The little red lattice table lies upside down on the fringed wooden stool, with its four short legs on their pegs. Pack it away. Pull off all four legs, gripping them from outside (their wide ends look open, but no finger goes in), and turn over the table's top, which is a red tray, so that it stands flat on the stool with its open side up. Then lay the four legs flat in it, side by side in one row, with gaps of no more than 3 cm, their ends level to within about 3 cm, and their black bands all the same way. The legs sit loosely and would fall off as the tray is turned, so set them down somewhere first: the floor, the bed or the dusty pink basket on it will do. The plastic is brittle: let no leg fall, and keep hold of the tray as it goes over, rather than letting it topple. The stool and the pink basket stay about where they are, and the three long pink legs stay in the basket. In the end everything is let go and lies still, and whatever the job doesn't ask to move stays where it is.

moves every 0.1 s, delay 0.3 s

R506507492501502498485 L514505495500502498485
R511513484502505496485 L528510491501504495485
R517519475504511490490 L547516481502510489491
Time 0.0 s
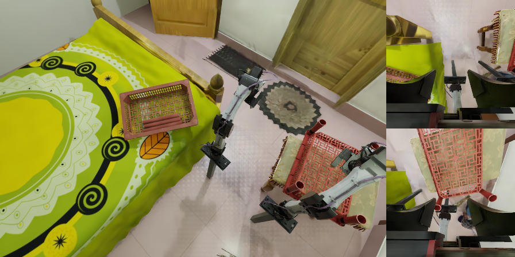C561 R682727317534588534572499430087 L579731422532590531572499431087

R521515472508515483500 L558515475505513482500
R524513469510519476500 L564511467507516475500
R529511466511523472500 L569506464508517470500
R533513463511526469500 L571504459508518467500
R535513461511528468500 L571502456507519466500
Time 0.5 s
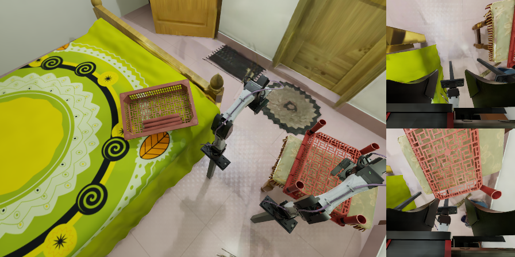C561 R684738308540587530563498422072 L591741414539589524562494422073

R534512458512530467500 L568500451506519466500
R533509457512530466500 L565496448506519465500
R530507455512530465500 L560494444506519465500
R527505454511530464500 L555491442505519464500
R523501456510527467500 L549487441504518464500
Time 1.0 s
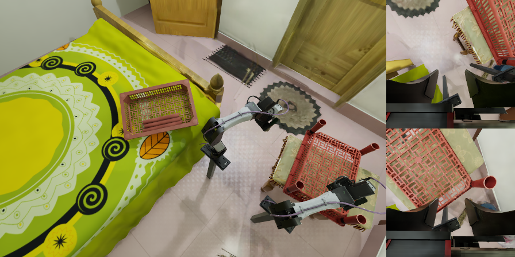C561 R688751292567571520536492407072 L611752395564575514538485409073

R519497458509524469500 L544484441504517465500
R517490467507516475500 L538480441503516465500
R513487476504510481500 L534478442503515465500
R512481489502503485500 L528478446502513466500
R510481499502499489500 L525480447502512467500
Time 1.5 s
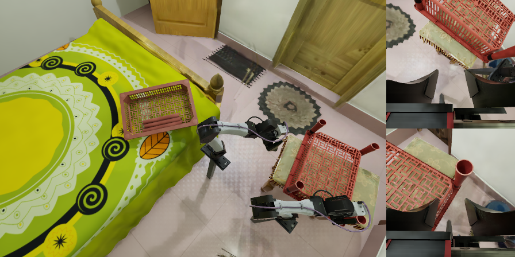C561 R691766272589545494495496400072 L626764365585552490500481402073

R508484503501498491500 L520481449501511469500
R506486503501498492500 L516480450501511469500
R505487503501498493500 L513476452500511469500
R505488503501498494500 L510475452500511469500
R504491502501499495500 L506474456500509471500
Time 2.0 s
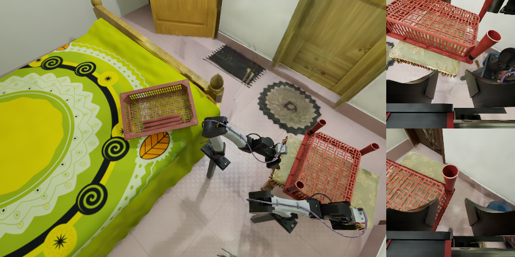C561 R693765266592536487487499401072 L630771339590529468471486405073

R502494501501500497500 L504473460500508472500
R501497500 L503472469499504476500
L503473476498500481500
L503473488497498485500
L504476498497496488500
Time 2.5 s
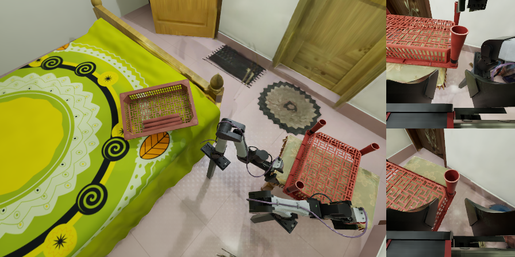C561 R694762267594532489488500401072 L629775319587511451452495413073

L506481504498496491500
L505486504499496493500
L504489504499497495500
L504490503499497495500
L503491503500498496500
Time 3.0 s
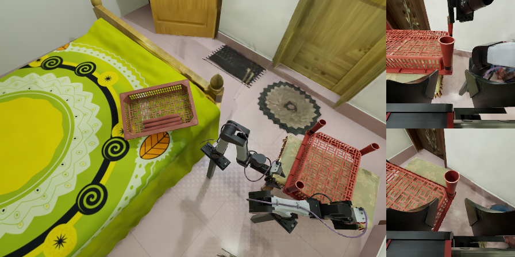C561 R694762267594532489488500401072 L629771313586501449449498414073

L502494502500499497500
L501496501
L500497500
L500499499
hold
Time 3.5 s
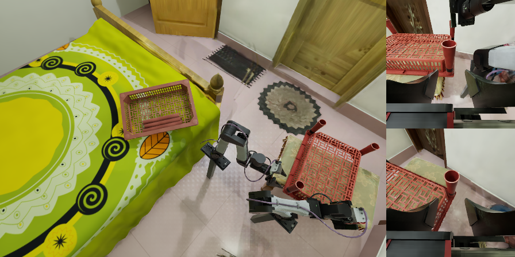C561 R694762267594532489488500401072 L630769314587497451451500413073

hold
R508503499 L510499496499500499500
R516505498 L520498491498500497500
R524505498 L530496487497499495500
R528505497 L535490486496499493500
R529500497499500496500 L535485487495499492500
R530496497499500494500 L534484488495499491500
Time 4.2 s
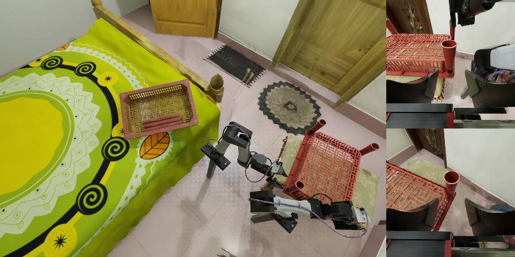C561 R696763267594533489488500401072 L633770312587497451451500413073

R531494497499500494500 L531487490496499492500
R532492497499500494500 L528490493496499494500
R531490497499500494500 L519492497497499496500
R530485497499500493500 L512492500498499497500
R525478498499500491500 L506494501
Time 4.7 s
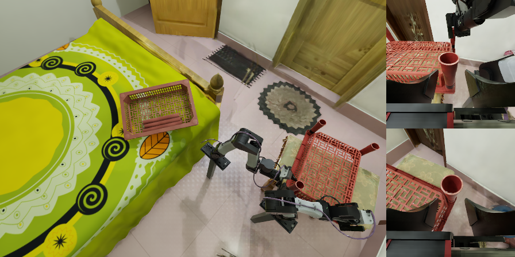C561 R705771266592538489488500401072 L645768306587489452452500412073

R519475498499500491500 L506496501
R514476499499500492500 L506496501
R512479499499500493500 L506496501
R512480499499500494500 L505497501
R511481499499500495500 L502499501
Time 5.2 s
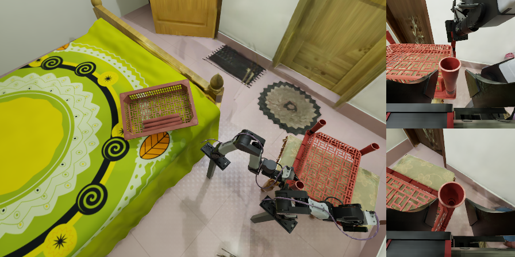C561 R711773265592537489488500401072 L647767305587486452452500412073

R509485499499500496500
R505493500
hold
hold
hold
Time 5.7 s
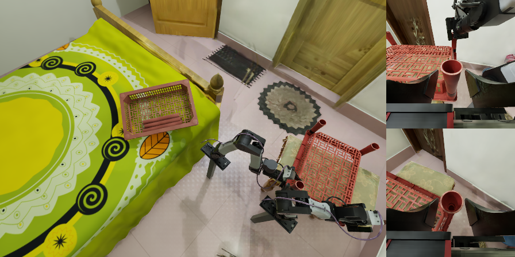C561 R713768265594532489488500401072 L648766305587485453453500412073

hold
hold
L500501500500500500460
L500501500500500500460
L500501500500500500460
L500500500500500500462
